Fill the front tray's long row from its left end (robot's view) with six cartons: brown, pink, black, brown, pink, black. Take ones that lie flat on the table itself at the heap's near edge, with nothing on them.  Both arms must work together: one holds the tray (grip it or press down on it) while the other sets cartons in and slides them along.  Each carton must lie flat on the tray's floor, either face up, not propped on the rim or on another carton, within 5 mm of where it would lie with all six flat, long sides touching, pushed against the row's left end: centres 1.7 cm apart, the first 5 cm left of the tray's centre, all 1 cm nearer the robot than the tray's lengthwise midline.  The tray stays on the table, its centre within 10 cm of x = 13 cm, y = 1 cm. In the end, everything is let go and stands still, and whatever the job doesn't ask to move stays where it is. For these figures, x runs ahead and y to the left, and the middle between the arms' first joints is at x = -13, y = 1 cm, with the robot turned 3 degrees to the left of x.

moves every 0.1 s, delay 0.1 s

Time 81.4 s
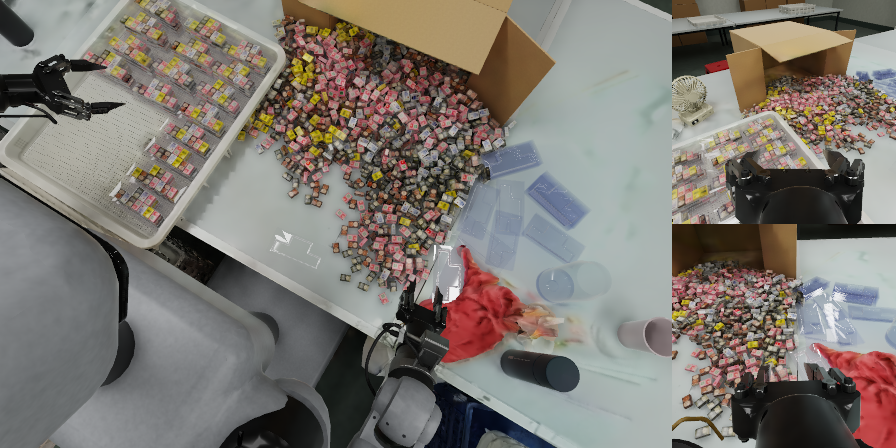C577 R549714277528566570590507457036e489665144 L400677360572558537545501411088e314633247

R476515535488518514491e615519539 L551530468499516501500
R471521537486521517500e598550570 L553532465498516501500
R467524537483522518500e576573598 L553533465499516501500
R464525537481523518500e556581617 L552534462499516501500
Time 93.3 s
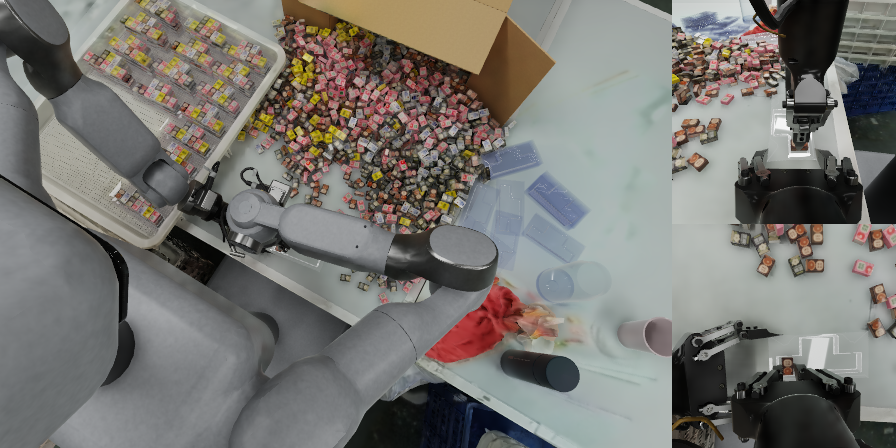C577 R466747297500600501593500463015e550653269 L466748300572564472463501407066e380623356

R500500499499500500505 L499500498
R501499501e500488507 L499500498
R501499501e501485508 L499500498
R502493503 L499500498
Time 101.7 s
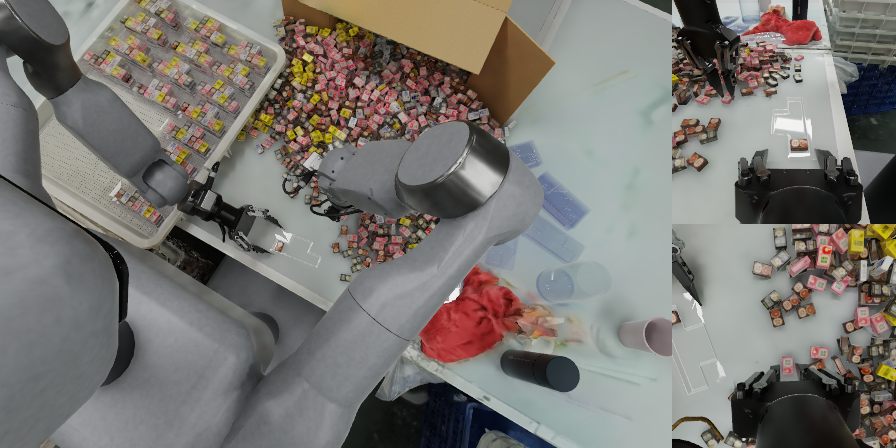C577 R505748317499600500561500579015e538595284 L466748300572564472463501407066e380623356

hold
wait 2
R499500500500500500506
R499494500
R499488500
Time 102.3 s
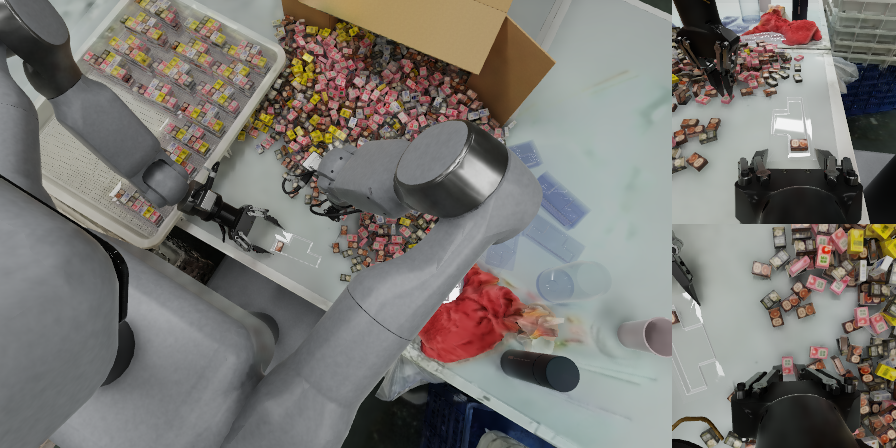C577 R504747317500600500561500579015e538594283 L466748300572564472463501407066e380623356

R495482498499505500500
R491479494498511500500
R481482488496520499500
R474487482494528498500e491495505
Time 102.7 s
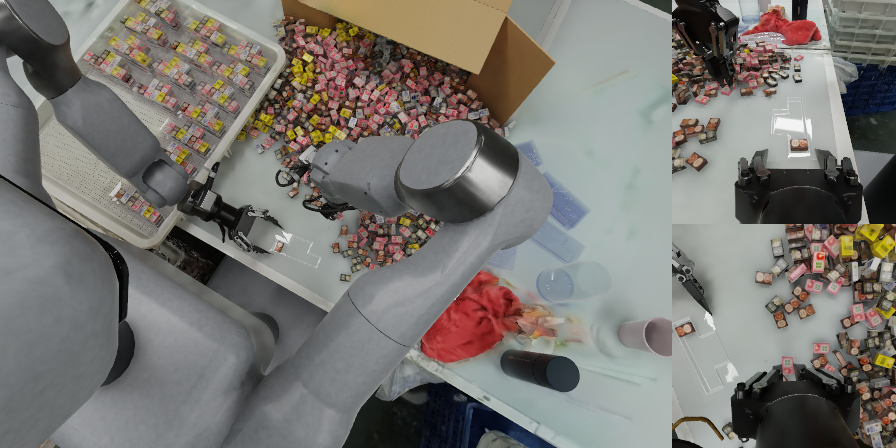C577 R500740314501600496575502566015e536590282 L466748299572564472463500407066e379623356

R466494477493533498500e486500511
R465498476492537497500
R462501474491539498500
R463500474491540497500e585642452
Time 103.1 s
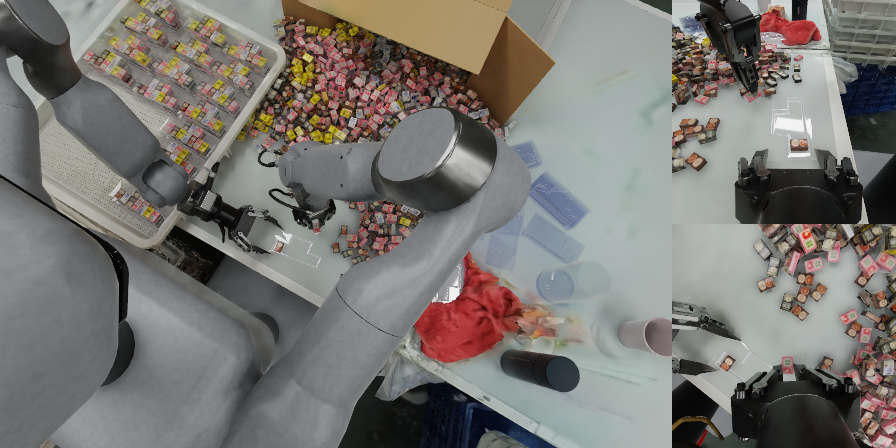C577 R485738303497599484599505515015e537599284 L466748299572564471463500407066e379623356

R468501477493535497500e597751404
R471498472491544499500e573730404
R491502472489546497500e539679415
R507510468487542496500e517618434
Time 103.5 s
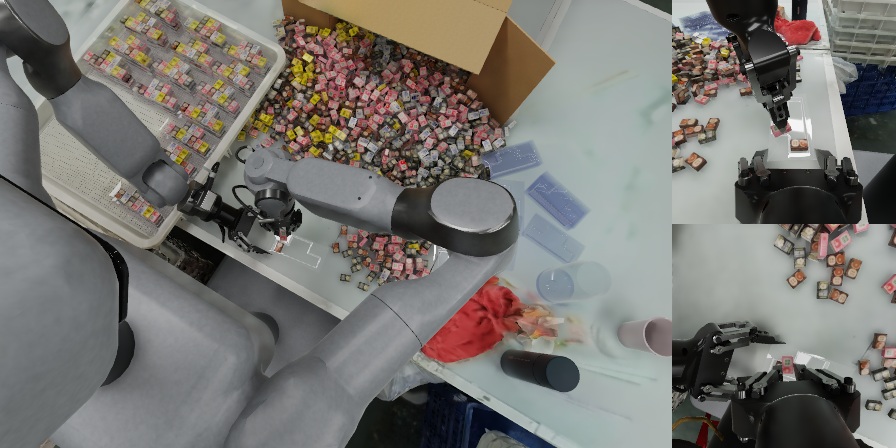C577 R471740298493598481597503477015e550638273 L466748299572564471463500407066e379623356

R506514473489525498500e504553465
R499509491496506500500
R500503502
R501502501e501495502
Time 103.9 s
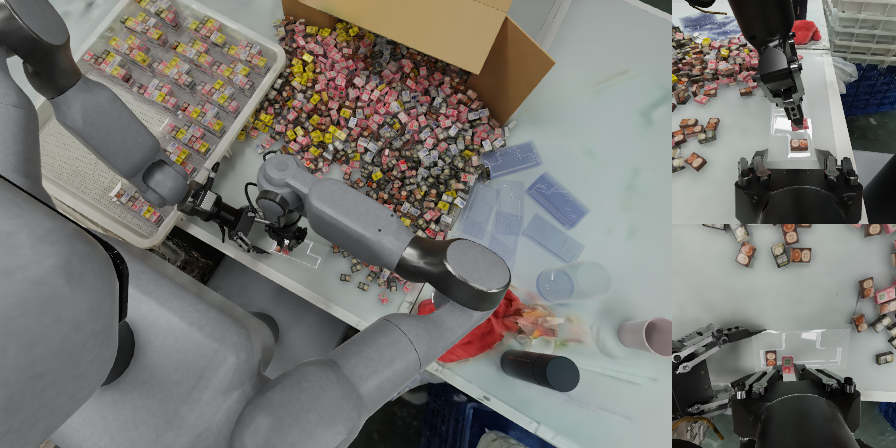C577 R471743293490596476593500464015e553656263 L466748299572564471463500407066e379623356

Re501495502
hold
hold
hold
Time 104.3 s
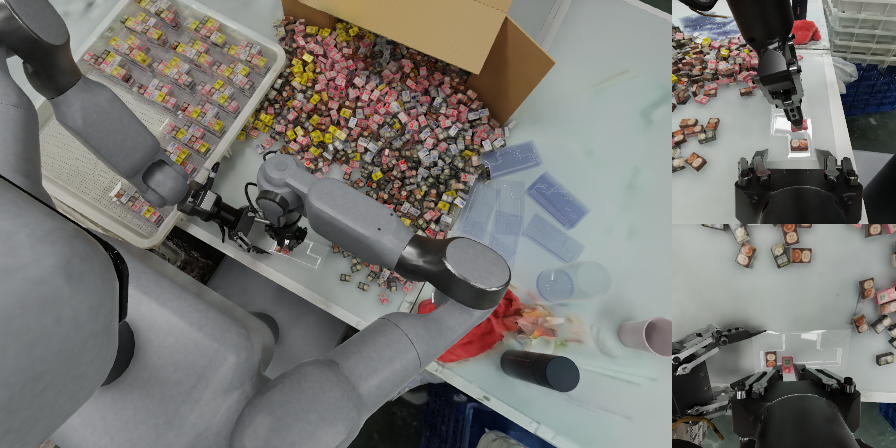C577 R471743294490596476593500464015e553656264 L466748299572564471463500407066e379623356

R500503500
R499505500
R499504500
R500504500e502490505
R500505500e502488506
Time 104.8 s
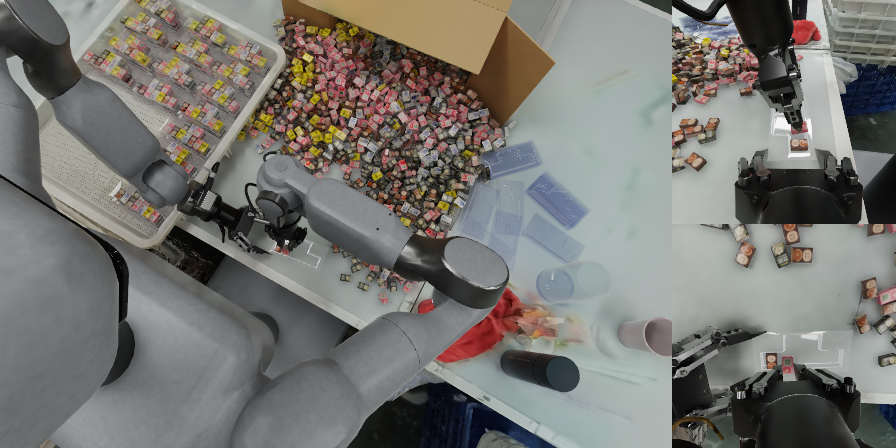C577 R471745294490596475593500464015e552656264 L466748299572564471463500407066e379623356

R503503502
R502502504
R501502503502500500500
R499502501504500499500
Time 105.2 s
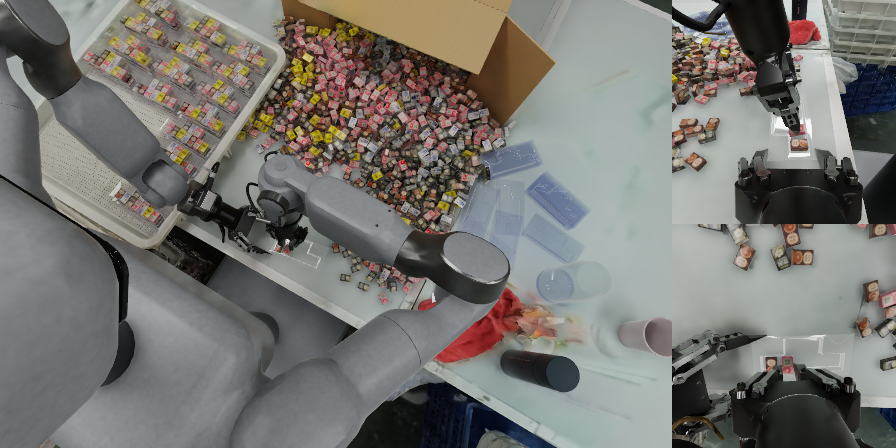C577 R471746294491597476593500464015e553654265 L466748299572564471463500407066e379623356

R498502501509500496500e503493501
R497502501513500495500e502492502
R497501500515499495500
R496502499515499495500
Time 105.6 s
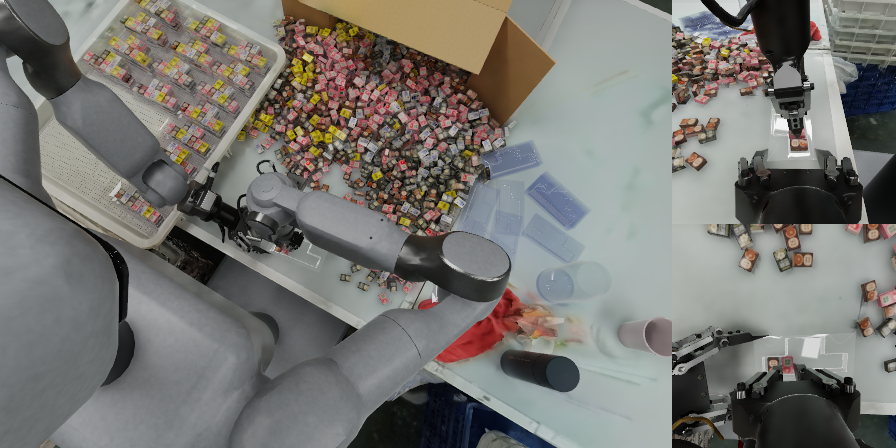C577 R470747295497600493593500463015e553653266 L466748299572564472463500407066e379623356

R497501499508499497500
R497500499e499495505
Re500494504
hold
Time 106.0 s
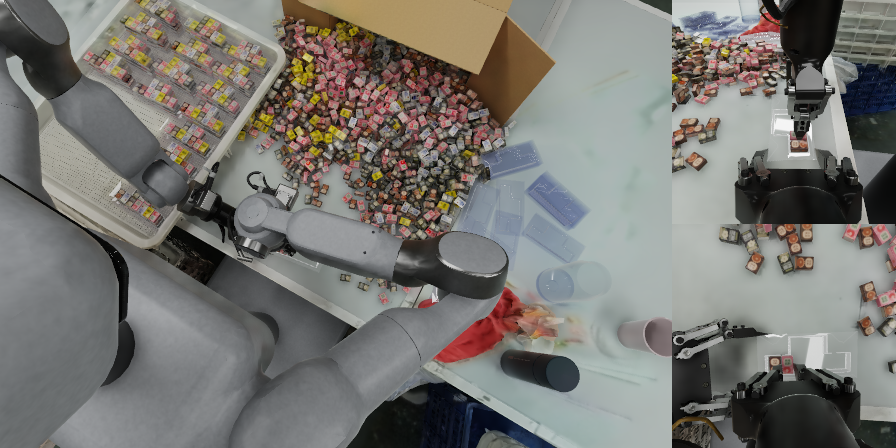C577 R470747295500600500593500464015e553652266 L466748299572564472463500407066e379623356

hold
hold
R501500500500500500514
R501500500500500500505
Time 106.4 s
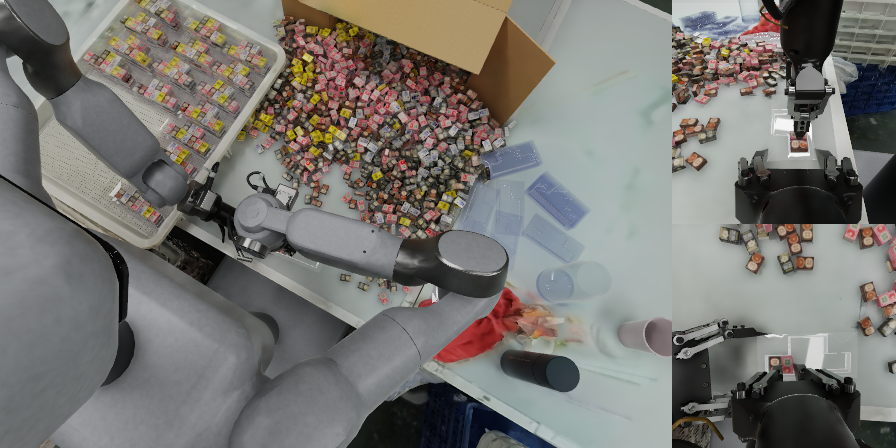C577 R470747295500600500593500464021e553651267 L466748299572564472463500407066e379623356

R500500499
R500499500e500486508
R500493500e501482509
R501488501
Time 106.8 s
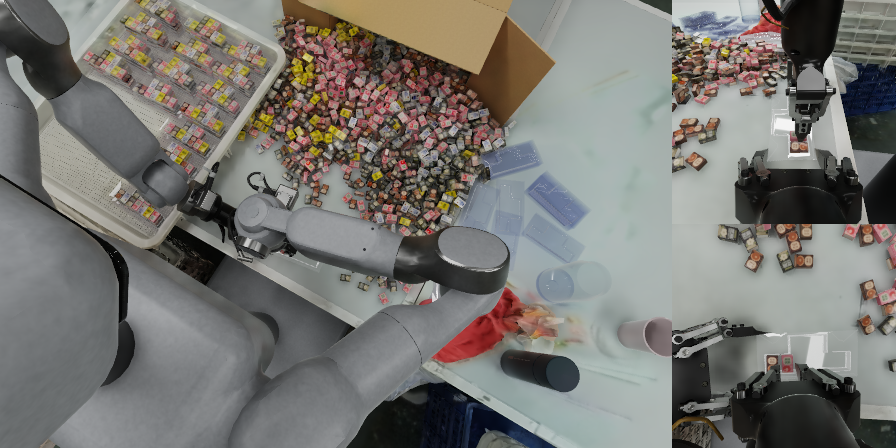C577 R470746295500600500593500464021e554649267 L466748299572564472463500407066e379623356

R511483498500507500500
R522479498500515501500
R541484497500526500506
R553490495500533500506
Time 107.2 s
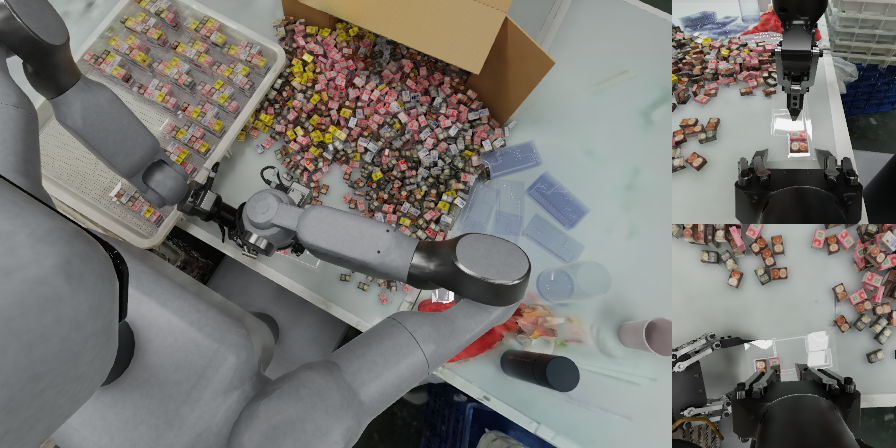C577 R483739294500600500579500439023e561644255 L466748299572564471463500407066e379623356

R559495494500536500500
R557498495501536501500
R543505496500527501500e512505451
R531510497500519500500e504511466
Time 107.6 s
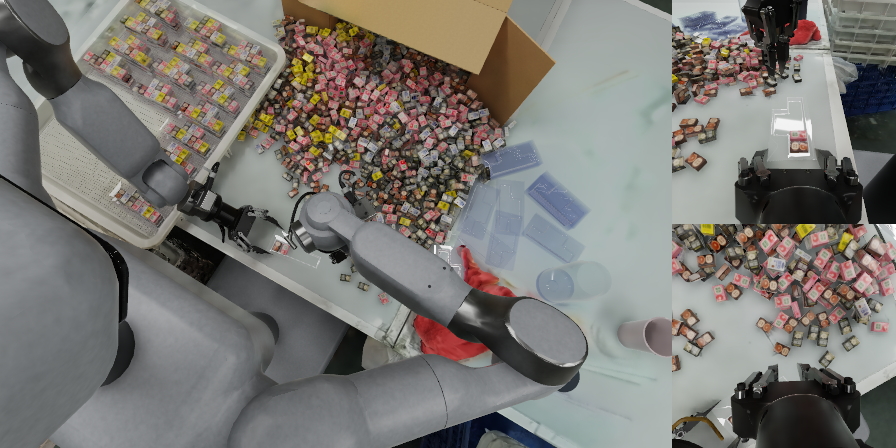C577 R503739292500600500548500412026e569642238 L466748299572564471463500407066e379623356

R513510499500510500500
R503508501500503500500
R498504502
R499502500
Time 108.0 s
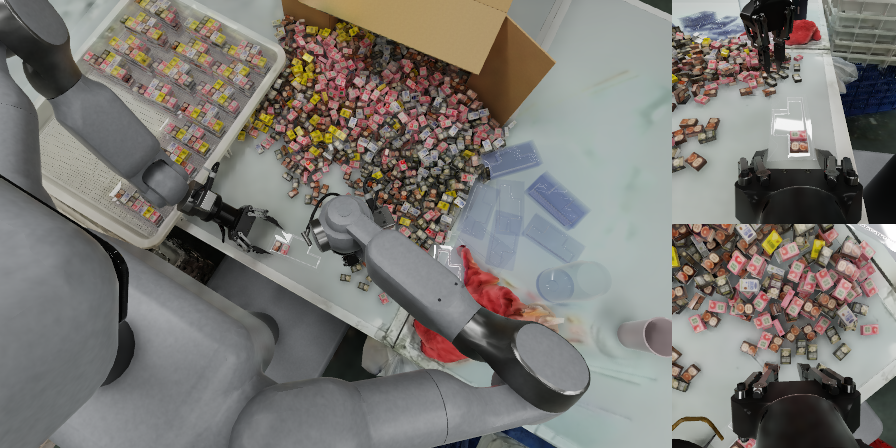C577 R507742292500600500540500408026e569644232 L466748299572564471463500407066e379623356

hold
hold
R500504501500501501500
R502508502500502501500
R502511500
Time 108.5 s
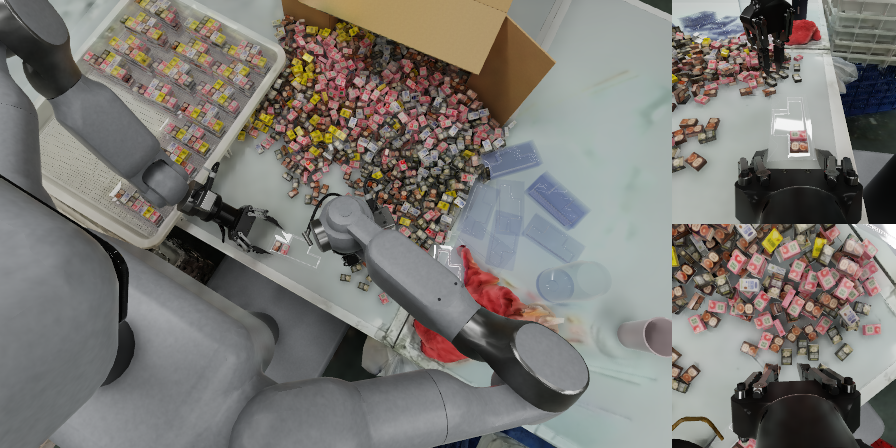C577 R507744292499600500539500408026e569645232 L466748299572564471463500407066e379623356

R501513499
R499511500e497512497
R499507500e497512496
R498503500500500500485
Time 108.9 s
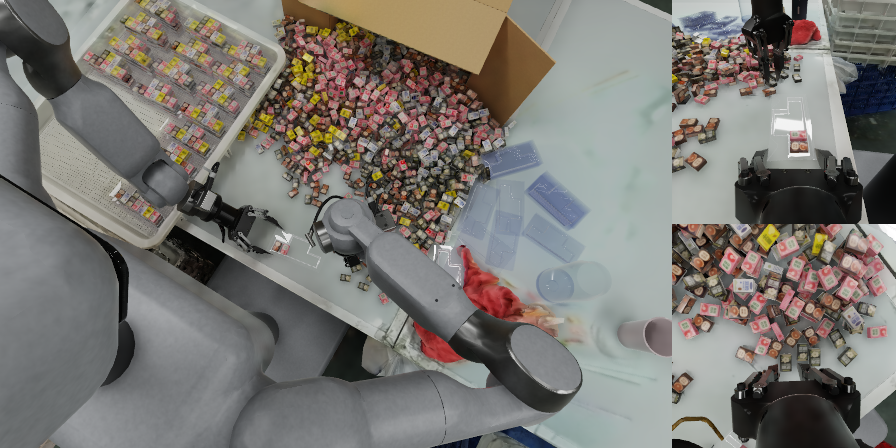C577 R507748292500600500538500408024e568648231 L466748299572564471463500407066e379623356

R499500501500500500485
R499499501501500500490
hold
R499494500
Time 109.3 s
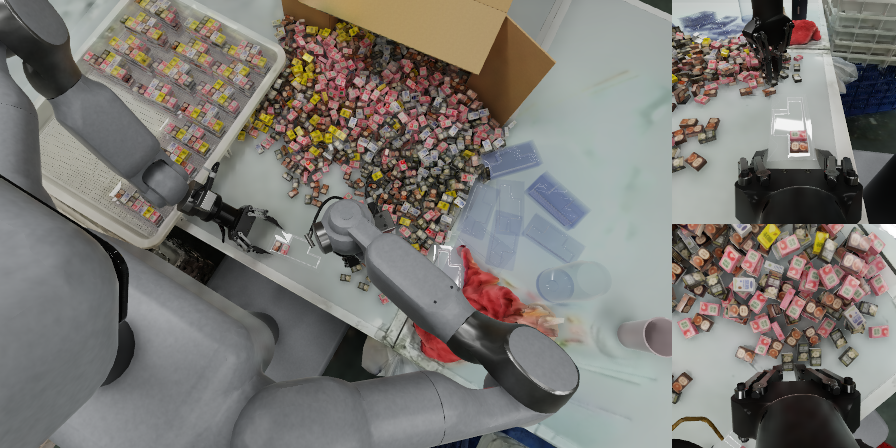C577 R507748292500600500539500408015e568648231 L466748299572564471463500407066e379623356

R499488501
R489481501498493502506
R479478501497486504500e498501512
R463482502495475506500e493507527
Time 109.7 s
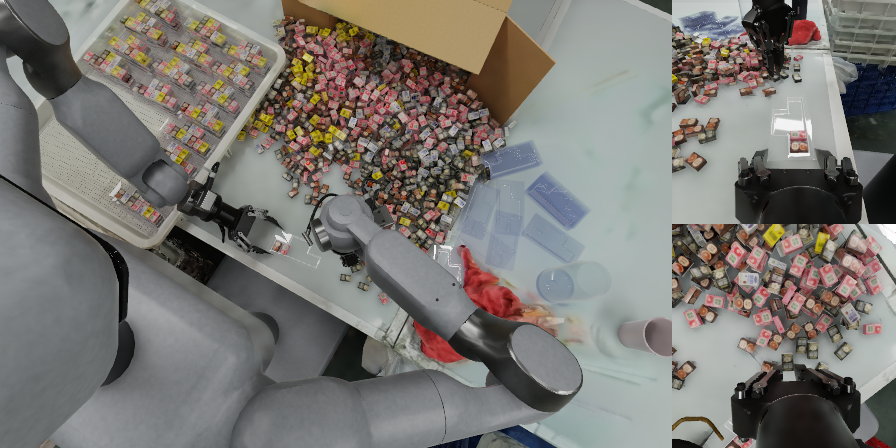C577 R501741291496600495553498415015e567649237 L466748299572564471463500407066e379623356

R450487500493466508500
R447493502493464509500
R449498501492465508500
R461507501493473506500
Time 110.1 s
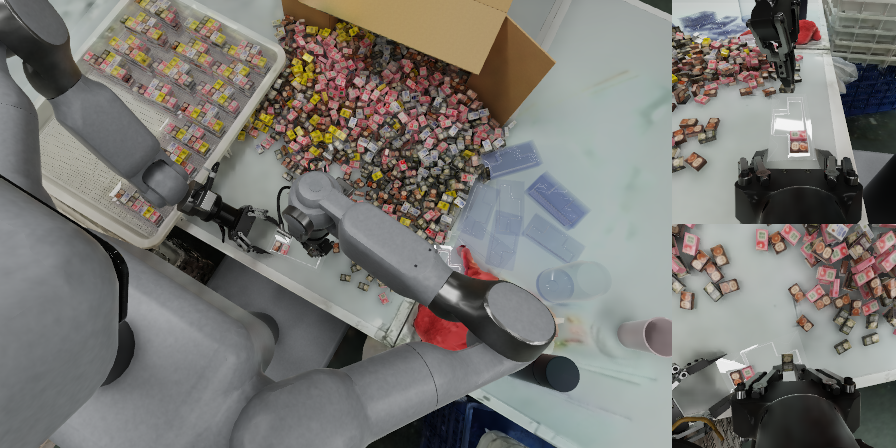C577 R481738290490598481586499449015e562652250 L466748299572564471463500407066e379623356

R474514502496482504500
R489514499498492502500
R497510500
R501505500e500491507
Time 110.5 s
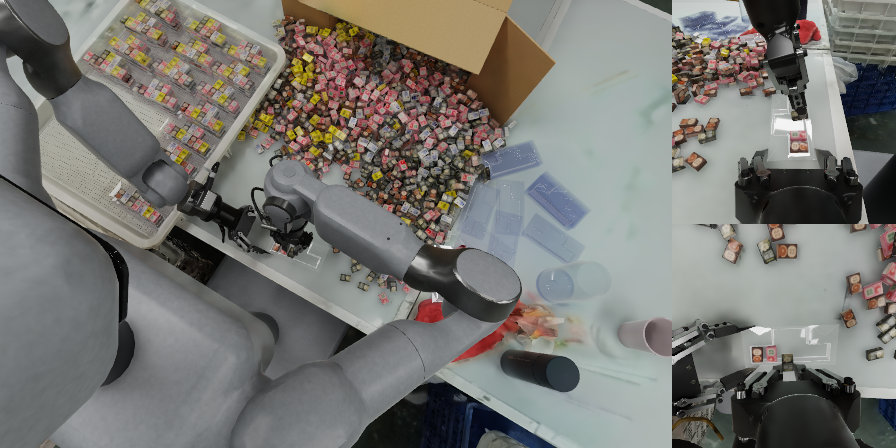C577 R474743291490597476593501463015e556655260 L466748299572564471463500407066e379623356

Re501489507
hold
hold
hold
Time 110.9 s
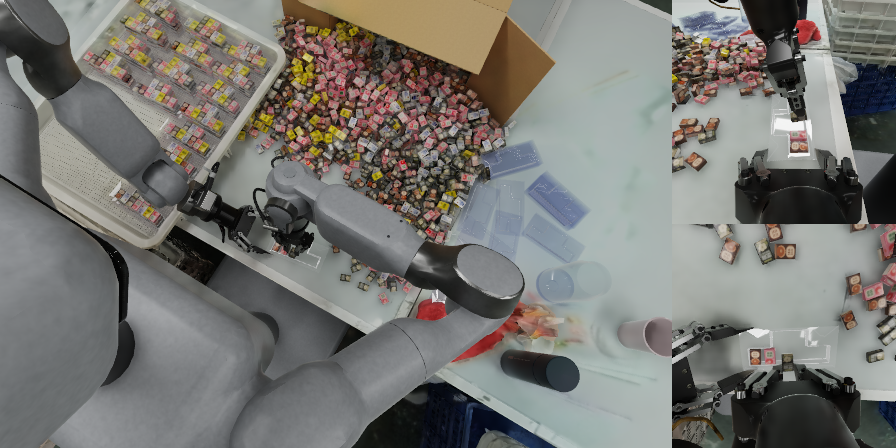C577 R475743291490597476593501463015e556653261 L466748299572564471463500407066e379623356

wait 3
R499502501
R499505502
R500505502
R501504501e499494506
R501505501e499492507
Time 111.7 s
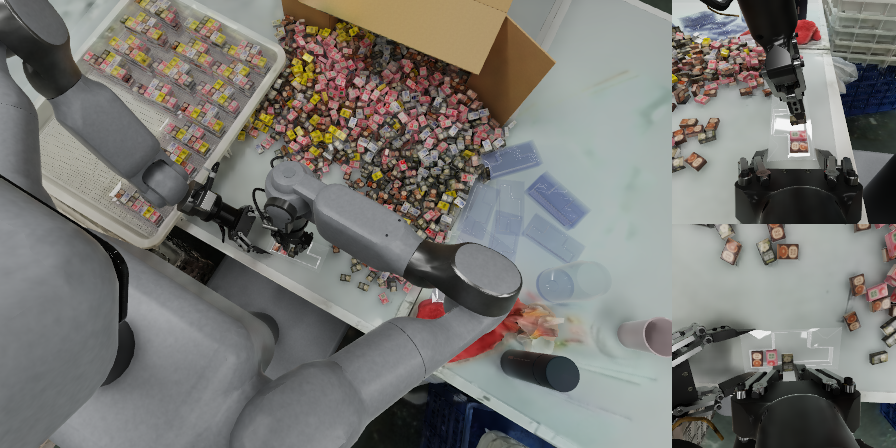C577 R474745291489597476593501463015e556653261 L466748299572564471463500407066e379623356

R503504503
R503502504
R501502504502500499500
R500502502504500498500
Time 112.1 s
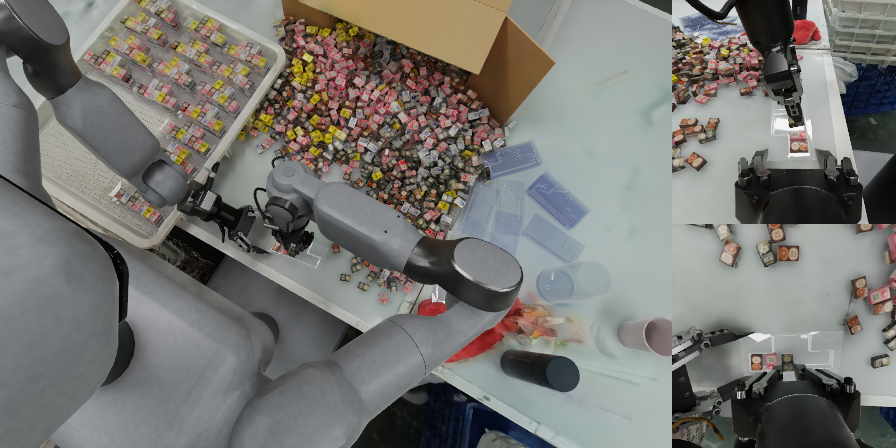C577 R475746293490597477593501463015e556651262 L466748299572564471463500407066e379623356

R497502499508499496500
R495503498512499495500
R493503495513499495500
R494502494513499495500e500494504
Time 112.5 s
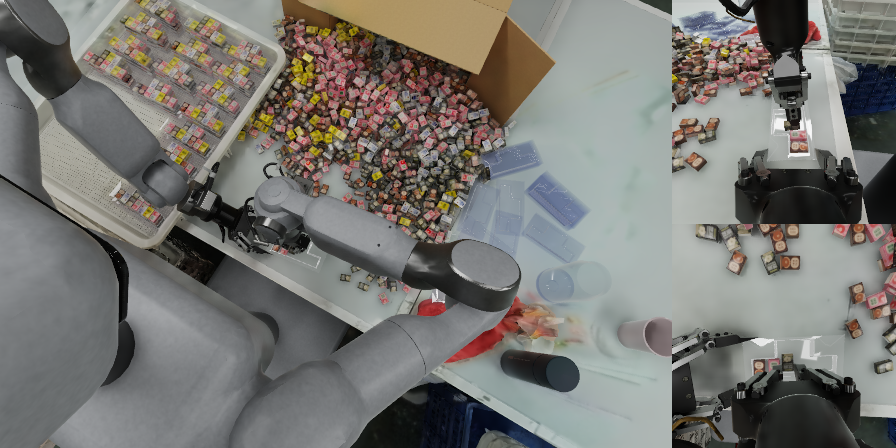C577 R474747294498600494593500463015e556651263 L466748299572564471463500407066e379623356

R496501495507499498500e500492505
R499499497
hold
hold
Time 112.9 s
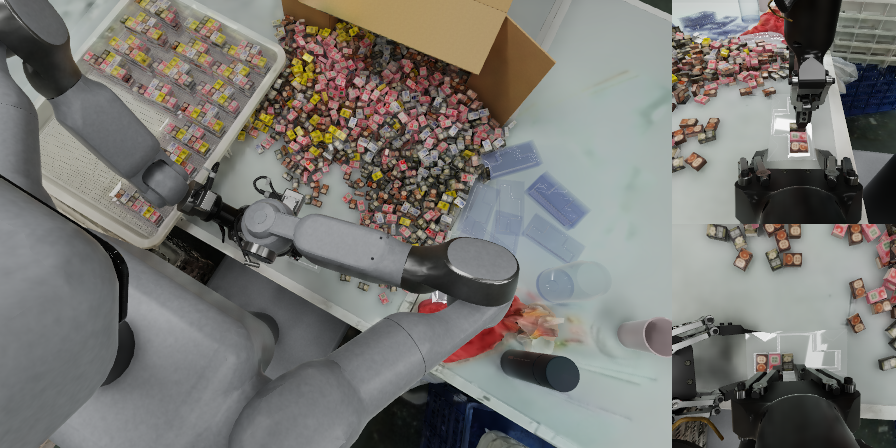C577 R473747292500600500593500464015e555650263 L466748299572564471463500407066e379623356

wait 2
R501500501500500500514
R500500501500500500505
hold
Re499488508
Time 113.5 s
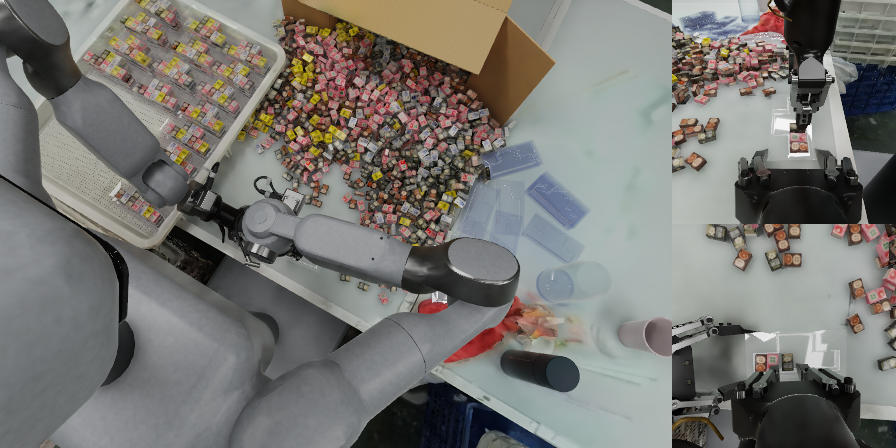C577 R473747292500600500593500464021e556649264 L466748299572564471463500407066e379623356

R500494500e500484509
R501488501
R510483503500498500500
R520479509500496500500
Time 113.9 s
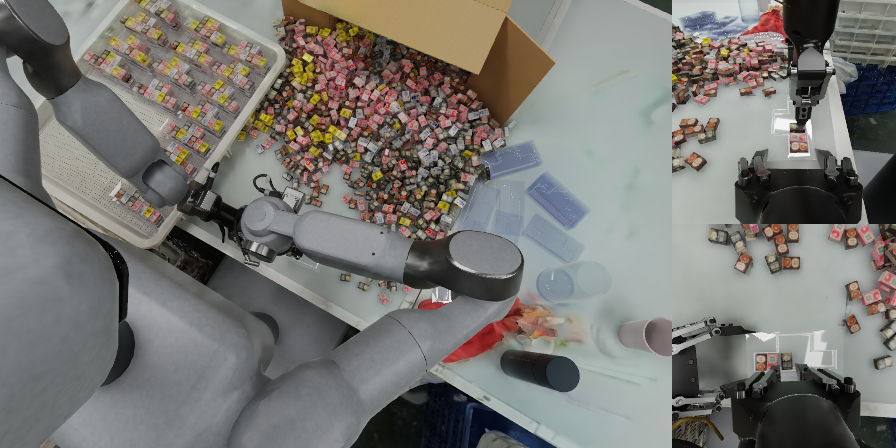C577 R476742293500600500594500466020e558643262 L466748299572564471463500407066e379623356

R538483517500492500506
R549489522501489500506
R557496524501491500500
R555499523500490500500
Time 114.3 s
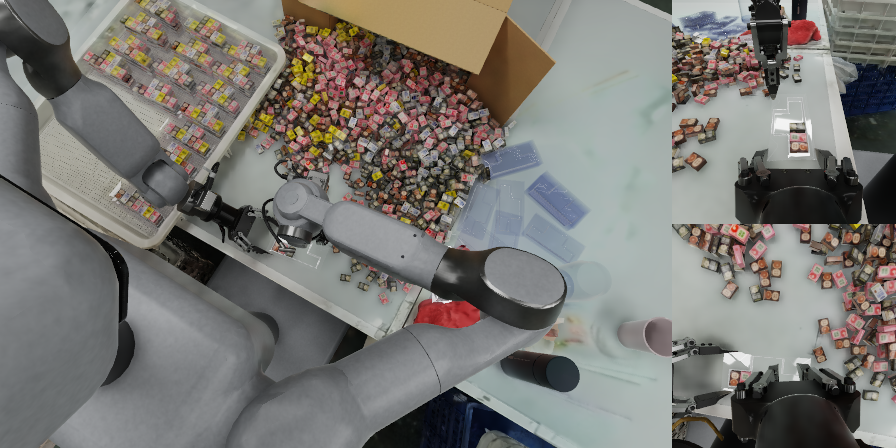C577 R493738301499600500598501480026e564635255 L466748299572564471463500407066e379623356

R544505518500493499500
R531510514500496499500
R514511505
R504509501e499491506
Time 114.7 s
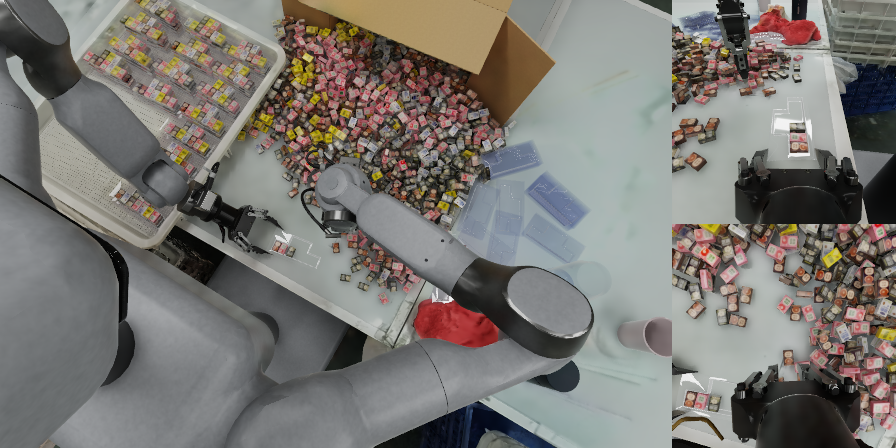C577 R507742307500600500599500488026e567631250 L466748299572564471463500407066e379623356

R498505498e498489507
hold
hold
hold
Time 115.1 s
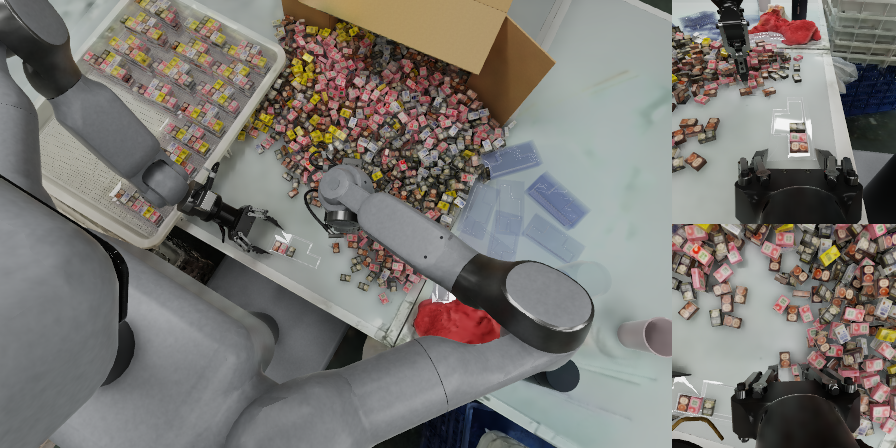C577 R507742307501600500599499488026e567630251 L466748299572564471463500407066e379623356

hold
hold
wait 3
R499504502500497501500
R499508503500495501500
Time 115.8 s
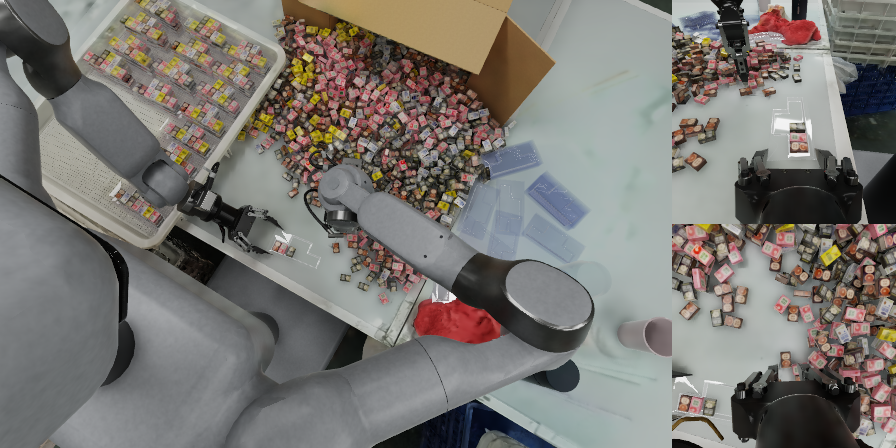C577 R506743307500600500600501490026e567629251 L466748299572564471463500407066e379623356

R501512501
R500514500e496494512
R500511499e495489514
R503505500
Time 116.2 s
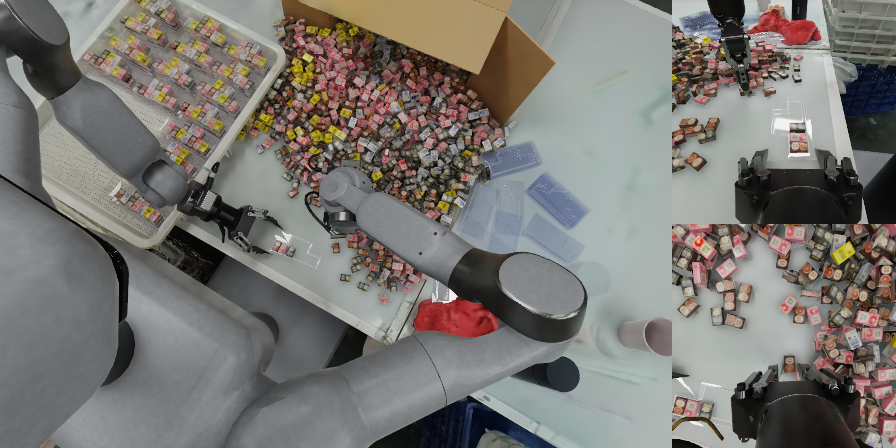C577 R506748307499600500600501492026e566629254 L466748299572564471463500407066e379623356

R502502500500500499485
R500501500500500500485
R500500500500500500490e496486510
Re495483511
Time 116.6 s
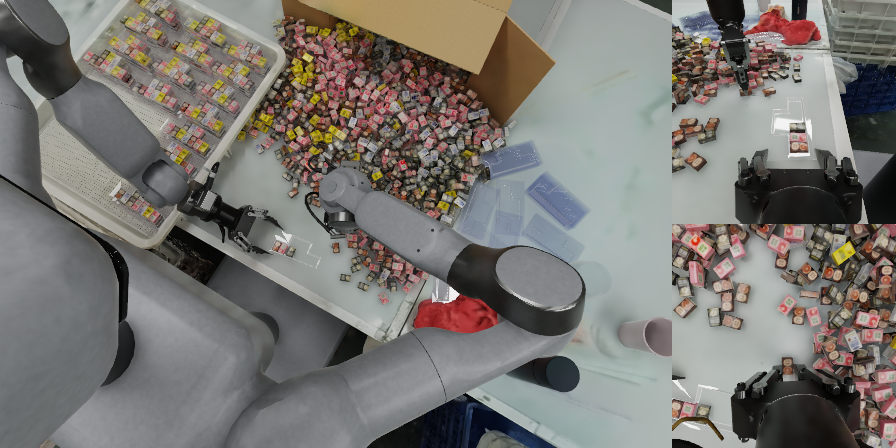C577 R506748308499600500600501492015e565626256 L466748299572564471463500407066e379623356

R501494500
R501488499
R486482491496504501506
R472479483492508502500e491484517
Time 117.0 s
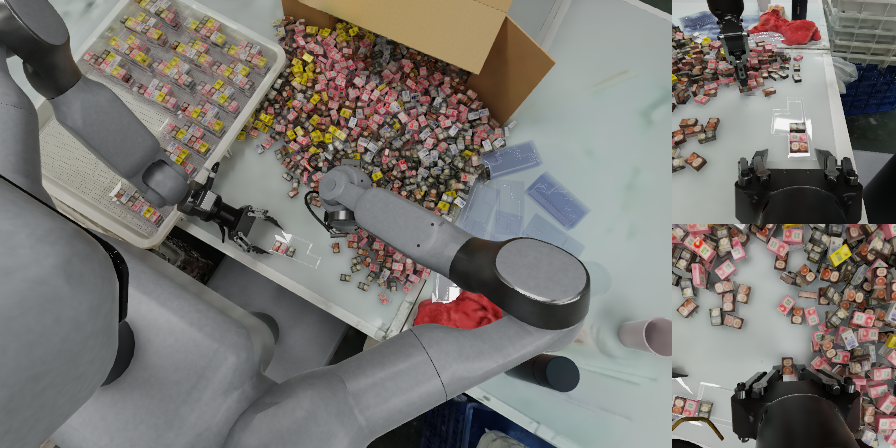C577 R505744305499600497599501489015e564625258 L466748299572564471463500407066e379623356

R452483475489513503500e486496525
R443488468486517503500
R448502470487513503500
R453513472489514505500e485589483
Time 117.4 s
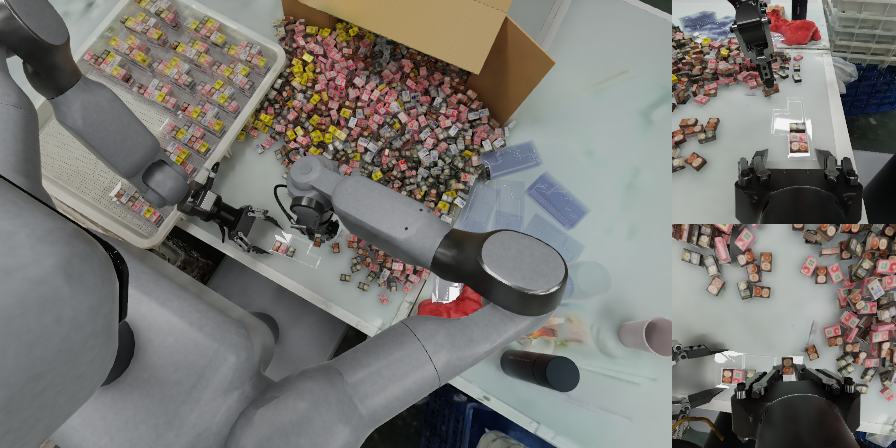C577 R486740294495598480595499470015e561637260 L466748299572564471463500407066e379623356

R472513486494508504500
R491509498
R499504502e500491508
R497501500e500489508
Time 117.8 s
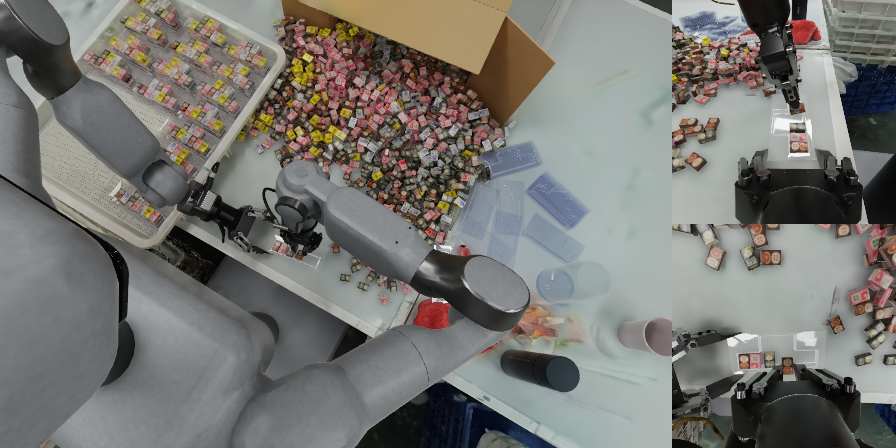C577 R479743291490596475593500463015e558654257 L466748299572564471463500407066e379623356

R499500501
hold
R498500500
hold
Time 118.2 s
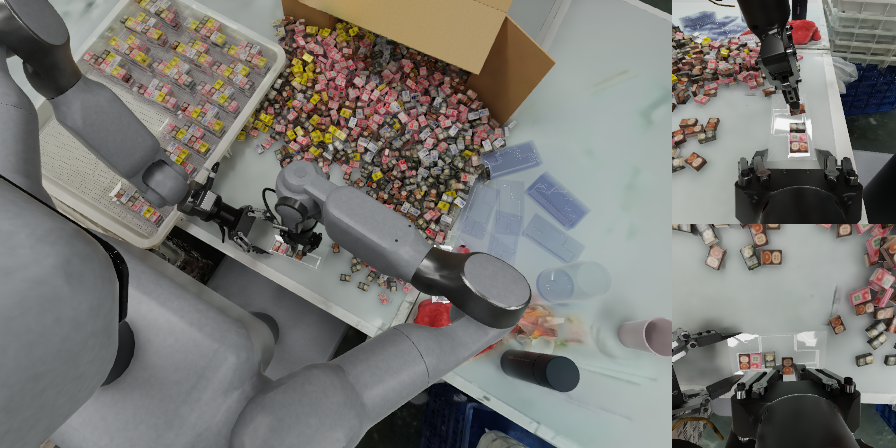C577 R479744291490596476593500463015e558653257 L466748299572564471463500407066e379623356

hold
hold
hold
hold
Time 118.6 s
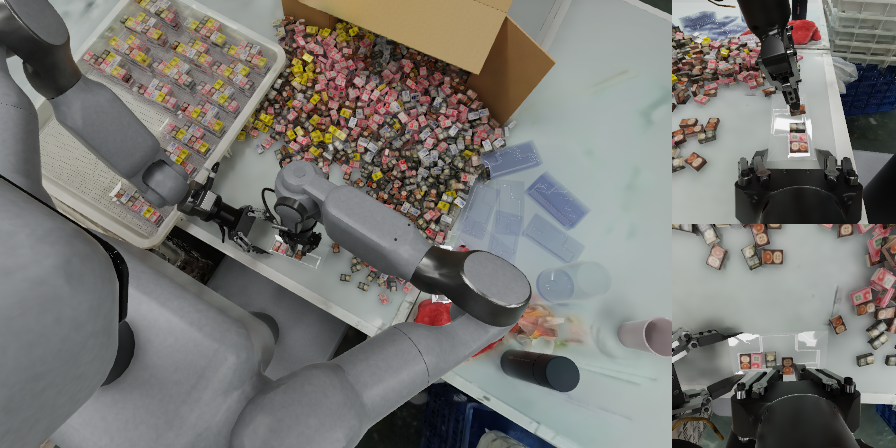C577 R479744291490596476593500463015e558652258 L466748299572564471463500407066e379623356

R499503500
R499505500
R501504500
R501504500e501489507
R501505501e501487508
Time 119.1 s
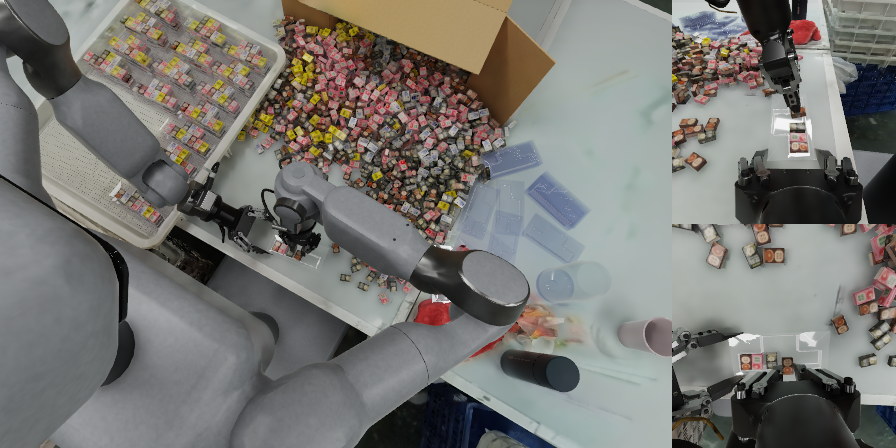C577 R478745291489596476593501463015e558652258 L466748299572564471463500407066e379623356

R503504503
R503502504
R502502503502500499500
R500502502504500498500
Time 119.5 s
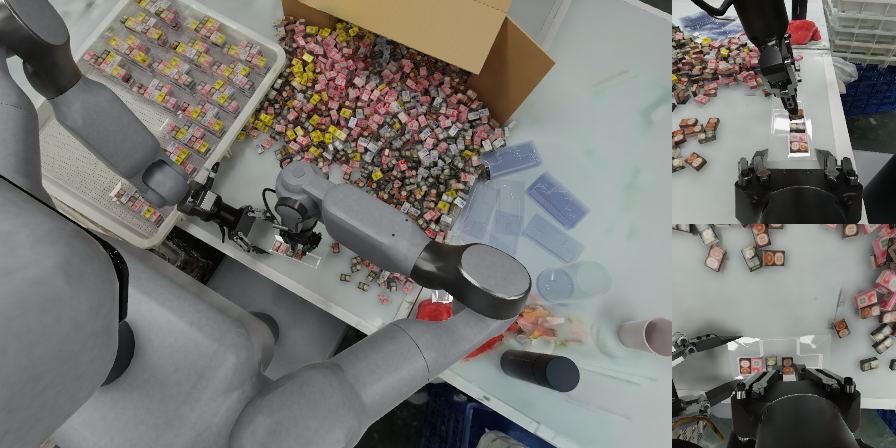C577 R479746292491597477593500463015e558650260 L466748299572564471463500407066e379623356

R497502499509499497500e502494500
R496502498513499495500e503494499
R496501496513499495500
R495502496513499495500
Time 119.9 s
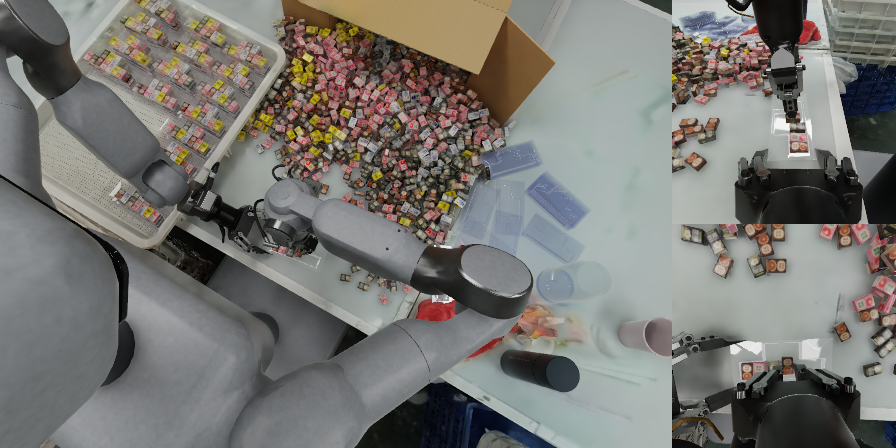C577 R478747293497600494593500463015e558649260 L466748299572564471463500407066e379623356

R497502495507500497500
R497500494e500497502
Re500495503
hold
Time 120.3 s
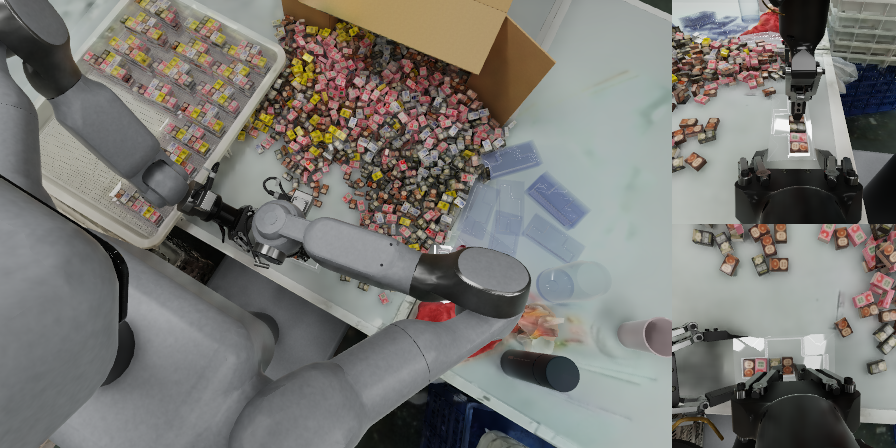C577 R477747292500600500593500463015e558649259 L466748299572564471463500407066e379623356

hold
R500500500500500500514
R500500500500500500505
hold
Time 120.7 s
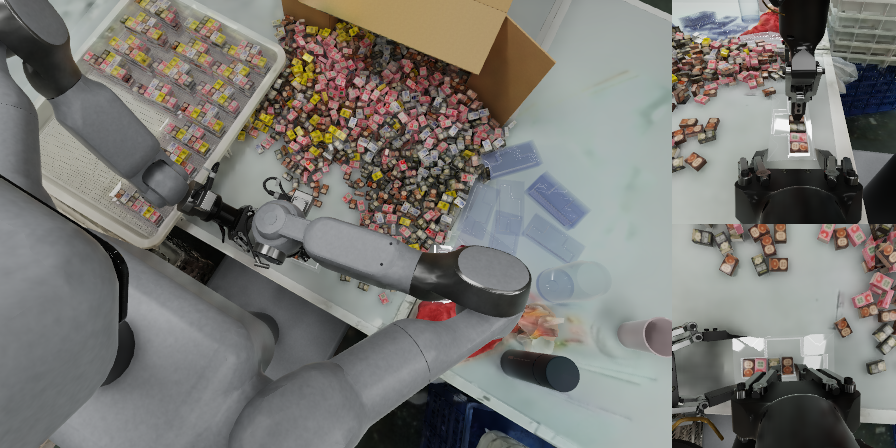C577 R478747292500600500593500463022e558647260 L466748299572564471463500407066e379623356

R500499500e500489507
R500494500e501484508
R501488501
R508483496500496500500
